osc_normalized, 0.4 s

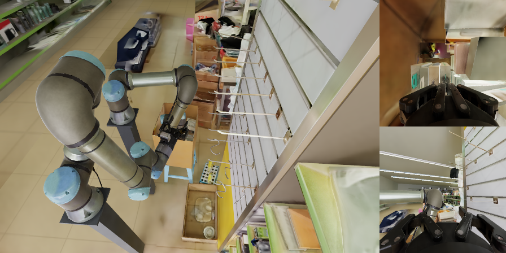R 383 138 1290, 33 93 18, 94 -34 0, 80. L 342 473 692, -1 0 -100, 8 100 0, 3. Camera 477 -543 2009, -4 66 -75, 100 7 0

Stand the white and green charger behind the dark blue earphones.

[0.000, 0.000, 0.000, 0.000, 0.000, 0.000, -0.82, -0.004, 0.002, -0.005, 0.000, 0.000, 0.000, 0.65]
